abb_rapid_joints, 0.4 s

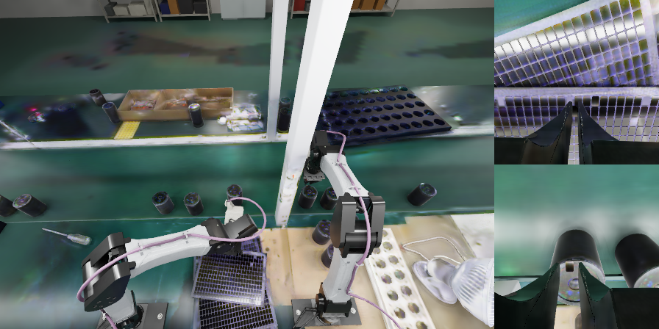R joints -1 113 97 -51 0 0, 440 -319 114, 40 -1 -92, -2 -100 0, 17. L joints -62 105 74 -42 -18 -52, 199 -13 54, 40 -10 -91, -14 -99 5, 5. Camera -56 -66 852, 62 0 -78, -2 -100 -1
T_ROB_R: MoveAbsJ [-1.4,113.2,97.2,-50.6,0.0,-0.4], vmax, fine, tool0;
T_ROB_R: g_MoveTo 17.0;
T_ROB_L: MoveAbsJ [-62.1,105.1,73.7,-41.7,-17.9,-52.0], vmax, fine, tool0;
T_ROB_L: g_MoveTo 5.0;

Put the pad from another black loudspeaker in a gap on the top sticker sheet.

T_ROB_R: MoveAbsJ [-1.5,114.8,97.0,-51.5,0.0,-0.4], vmax, fine, tool0;
T_ROB_R: g_MoveTo 16.5;
T_ROB_L: MoveAbsJ [-61.9,107.3,73.7,-42.1,-17.4,-51.3], vmax, fine, tool0;
T_ROB_L: g_MoveTo 1.3;
